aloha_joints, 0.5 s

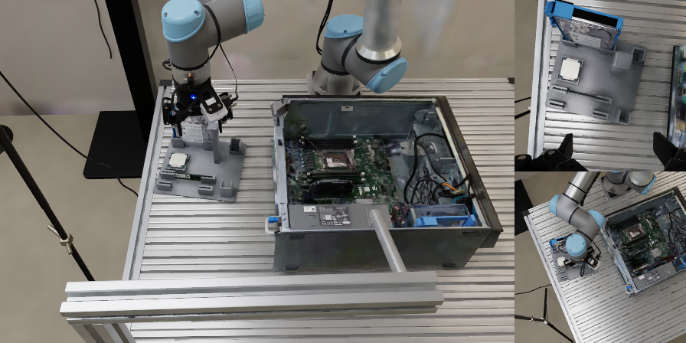R joints 31 -81 99 -106 -92 -63, 383 -392 218, -4 2 -100, -7 100 2, 88. Camera 1114 -287 954, -64 2 -77, 3 100 0
[0.543, -1.410, 1.729, -1.858, -1.598, -1.100, 1.00]

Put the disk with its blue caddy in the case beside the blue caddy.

[0.445, -1.452, 1.780, -1.874, -1.592, -1.577, 1.00]
